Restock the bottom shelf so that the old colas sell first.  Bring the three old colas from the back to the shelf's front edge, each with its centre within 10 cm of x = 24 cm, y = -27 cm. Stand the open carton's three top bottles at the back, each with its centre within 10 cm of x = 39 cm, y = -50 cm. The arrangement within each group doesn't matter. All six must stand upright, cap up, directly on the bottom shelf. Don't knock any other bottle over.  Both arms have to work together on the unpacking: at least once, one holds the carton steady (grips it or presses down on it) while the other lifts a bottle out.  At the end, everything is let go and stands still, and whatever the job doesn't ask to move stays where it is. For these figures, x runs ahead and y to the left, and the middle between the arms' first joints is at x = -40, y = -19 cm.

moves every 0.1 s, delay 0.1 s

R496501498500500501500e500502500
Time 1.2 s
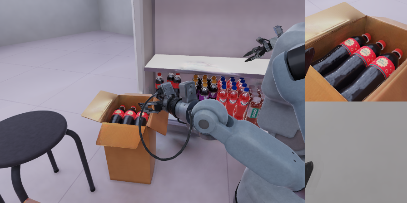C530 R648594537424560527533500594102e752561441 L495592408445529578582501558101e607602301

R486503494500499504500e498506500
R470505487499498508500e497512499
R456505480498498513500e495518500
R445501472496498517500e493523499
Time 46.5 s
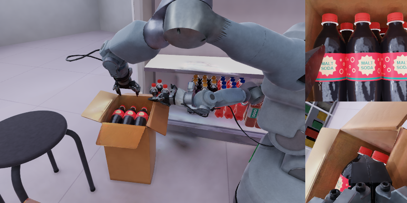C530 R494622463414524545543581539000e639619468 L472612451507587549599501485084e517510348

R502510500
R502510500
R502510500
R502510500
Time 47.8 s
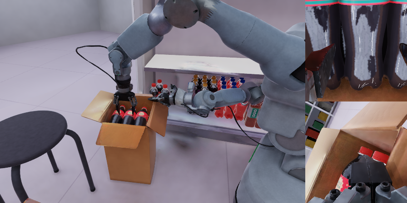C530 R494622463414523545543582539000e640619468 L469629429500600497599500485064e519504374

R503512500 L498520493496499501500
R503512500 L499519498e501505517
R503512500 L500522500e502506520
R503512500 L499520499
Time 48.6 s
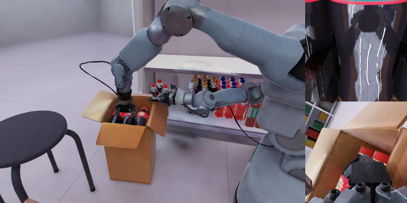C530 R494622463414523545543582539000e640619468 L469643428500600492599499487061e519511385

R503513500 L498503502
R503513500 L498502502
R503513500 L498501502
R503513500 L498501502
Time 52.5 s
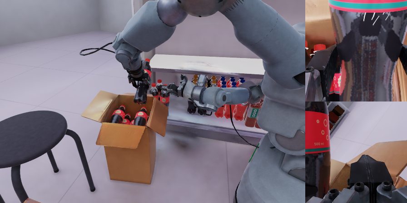C530 R509604468424512564553568550006e638619468 L490603458515581557598498478057e523496352

R529474516518508495513e513506494 L546498545523505494490
R527474520519507493520e517508492 L544501545523505494490
R527479522517508491514 L543504544522504493490
R527477526516508490520 L543507543522504493490e483542512
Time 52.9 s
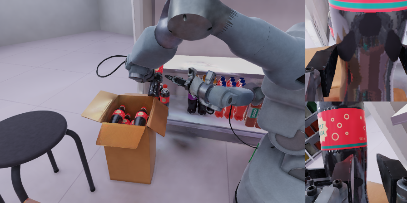C530 R521593474433499574565547560028e643620467 L507603476524557578596499471057e518508349

R525474526517508489514e516505499 L543508543522504493490e483546519
R525471526516508488520e517507491 L541510542521504493490
R525478526512508486514 L537512542520503493490
R522476523511507489509 L530511536517502494490
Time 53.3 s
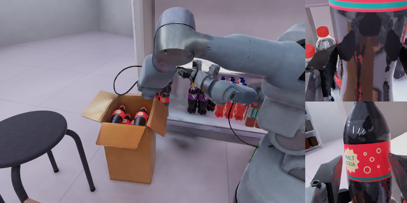C530 R530584483440493579577522560048e647621468 L522606490532532589594499466057e513523356

R519477520509507491500e508505490 L524512529513502495490e496549520
R514482514506505493500e508508480 L515507521510501497490e499542509
R511491510502504495500 L509502517508500497490
R506495506501502498500 L504498510504500499490
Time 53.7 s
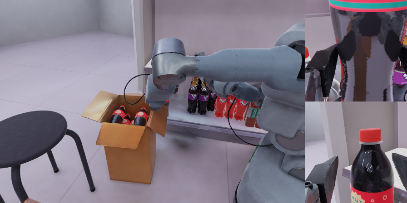C530 R537576490445491583583503555056e650623465 L533611501537513592593499463057e511541366

R503497503 L502496505
R501498502 L500495502
R501499502e501501496 L500495502e500503497
R501499501e501501495 L500495502
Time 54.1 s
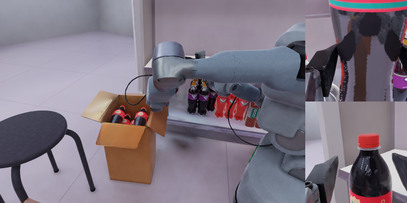C530 R538574491446491584584501554056e650623465 L534612503537510592593500463057e511544368

L500495502
L501495502
R501499502 L501496501
R501499502 L501497501
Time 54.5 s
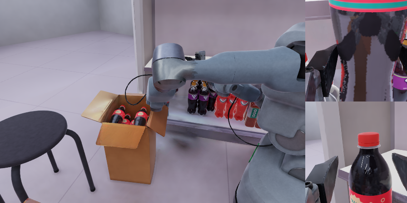C530 R538575491446491584584501554056e651623464 L534612504537510592593500463057e511544367

L501497501
L501497501
L501497501
L501497501
L501497501
L500497501
L500498501
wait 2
R495498509
R491496518
R488493527
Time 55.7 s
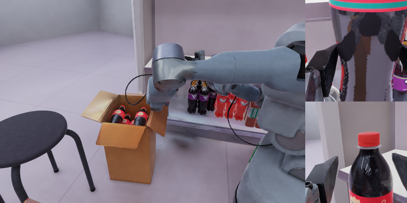C530 R537574493446491584584501554056e650623465 L534611504537509592593500463057e511545367

R486492529e492496507 Le500507494
R489493524e492497505 Le500509493
R492496518
R495498508500501500460 L500503499
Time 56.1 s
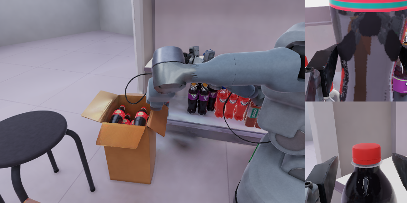C530 R533572503446491584584501554056e648622468 L534610504537508593593500463057e511546365

R499499504500501500460 L500503499
R500500500500500500460 L500503498
R500499500500500500472 L500502499
R500499500500500500473 L500502499
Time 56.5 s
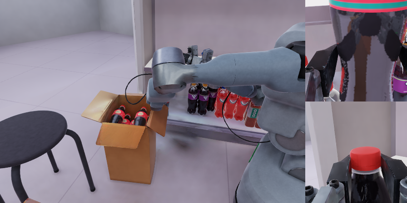C530 R532571505447491584584501553029e647621468 L534610504537508593593500463057e511546365

R500499500500500500473 L500502499
L500502499500500500530
L500502499500500500530
L500502499500500500526
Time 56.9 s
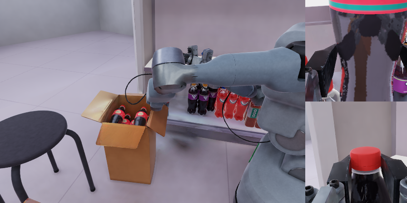C530 R532572505447491584584500554028e647621468 L534610504537508593593500463059e511546365

R500497500 L500505498499500500509
R500498500 L501506498
R500498500 L501506498
R500497500 L501506498
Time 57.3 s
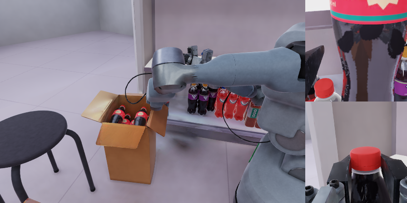C530 R532572505447492584584500554028e647621468 L534609505537507593593501463085e511546364

R500497500 L501506498
R500497500 L497503488
R500497500 L493500478
R503505501 L487493466
R505513502501501500490 L486486461
R509527504500502499490 L480491465493499501500
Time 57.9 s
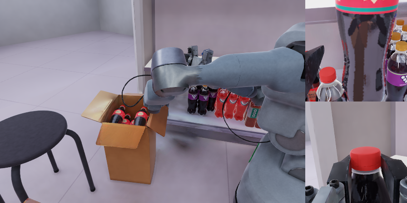C530 R532573505447491584585501553028e649622468 L530607494537508593593500463085e511544356

R512536504500503500490 L478498472486499501500e506481465
R516543505500505499490 L474496472482498502500e508478466
R516546504500506498490 L470496470481497503500
R516544504500507499490 L470495469481498503500
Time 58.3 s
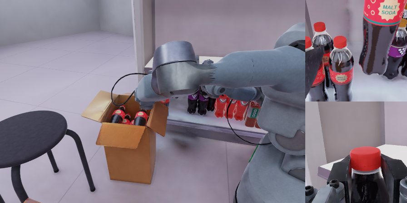C530 R537584507451491587587501549028e655623468 L521608483535525590594495465085e513537343

R515542505500507499490e514507478 L470498469480498503500
R514539506500508499490e510507474 L468500469481497503500
R514539507499509499490 L468501469481497504500
R514536511500509499490 L467504469480497503500
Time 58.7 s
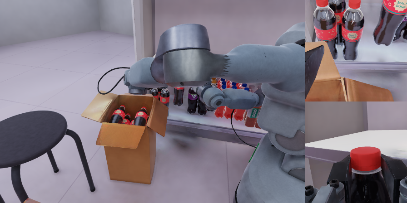C530 R543599509460490591592501540028e660625461 L509608470531551580595489470085e516528335

R513534513500509499490 L467503470481497503500
R512534517500510499490e495503481 L468506472482497503500
R510535519500510499490e493502479 L470508472483497503500
R509535521499509499490 L475508477485498502500
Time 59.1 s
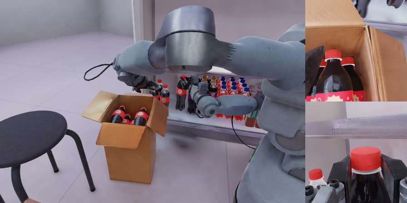C530 R549614515474490596597501526028e658626455 L496611457525575561597486478085e517520337

R509532522500507499490 L478507481488498502500
R506522518500505499490 L484506487492499502496
R504516514500504499490 L489505490494499501500
R501507506 L494503494496499500500
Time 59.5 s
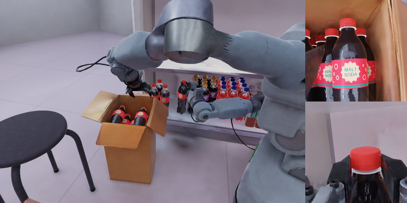C530 R552625523483491598598500517028e655626453 L489614450522584550597485482084e517517341

R500502502e499500495 L497501498
Re501501495
hold
hold
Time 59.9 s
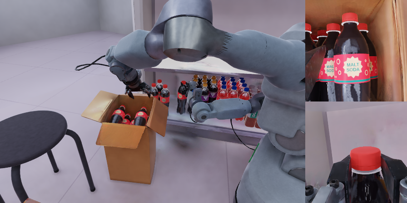C530 R552626524484491598599500516028e654626452 L488615449522585548597485483082e516516342

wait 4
R498501509e498499503
R492502532502501499490e489497510
R488502564503504499490e476493520
R489502590503506499490e466488529
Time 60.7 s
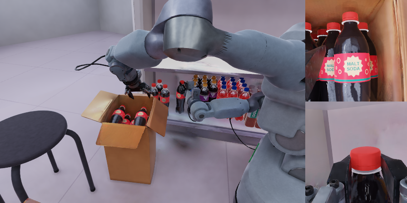C530 R550627532484490598599499516028e651625455 L488615449522585548597485483082e516516342

R493501603502507499490e462484532
R500501603500508500490e462481532
R506501592498507501490e465479530
R506501571497505501490e473482523
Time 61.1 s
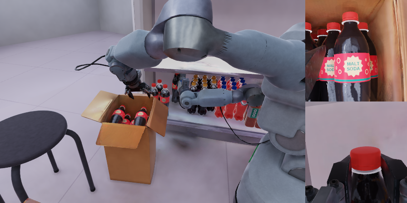C530 R548628570492489599600499508028e638619466 L488615449522585548597485483082e516516342

R505501543498504501490e482487515
R503500519e491494507
R499499504
hold
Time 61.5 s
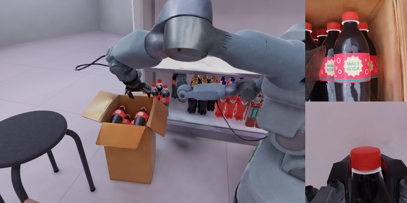C530 R550629585496491600600500504028e632615471 L488615449522585548597485483082e516516342

R499498501
R500498501
R500497501
R499497501
R499497501
R500497501
R500507501
R500516501
R500514501500500500529
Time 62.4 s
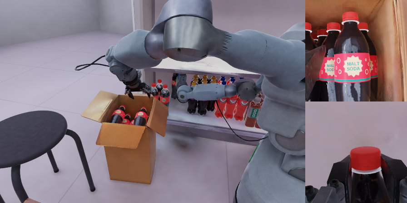C530 R549630585496490599600501504028e631614472 L488615449522585548597485483082e516516342

R500508500499500500529e501498507
R501507499498500499525e504500506
R501502500500500499509
R501502500
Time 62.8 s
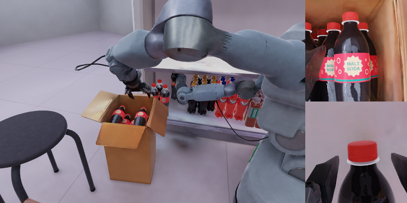C530 R549632585496490599600501504055e631614473 L488615449522585548597485483082e516516342

R502504500
R502504500
R502504500
R502504500
R501504500
R501503500
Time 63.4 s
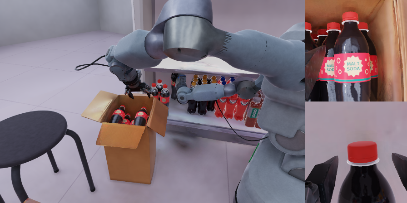C530 R549633585496490599600501504056e631613473 L488615449522585548597485483082e516516342

hold
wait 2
R499499496500499500500e504502499
R496496486501497500500e510506497
R492493472502494499500e519511494
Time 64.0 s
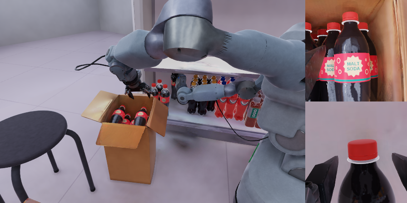C530 R549632584495490599600501505056e632614473 L488615449522585548597485483082e516516342

R487491456502491499500e527515491
R485491440502488499500e534516489
R484492426501486499500e538517487
R487495416499485500500e541515486
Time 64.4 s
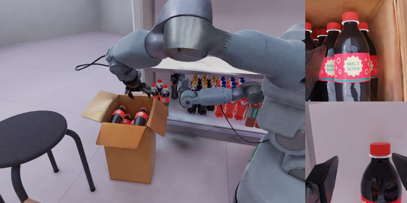C530 R544629569484488598599499515056e641619470 L488615449522585548597485483082e516516342

R491495410498485500500e540513485
R496496412497485500500e539510486
R501497421495487500500e535507488
R504498439495490500500e527505491
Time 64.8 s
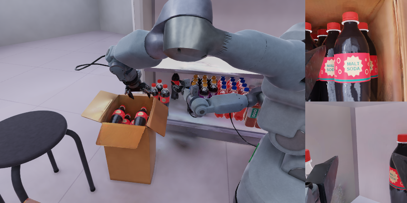C530 R540628535465490593594498535056e656624464 L488615449522585548597485483082e516516342

R503497461497493501500e517503494
R502499484499497501500e508501497
R501500497
hold
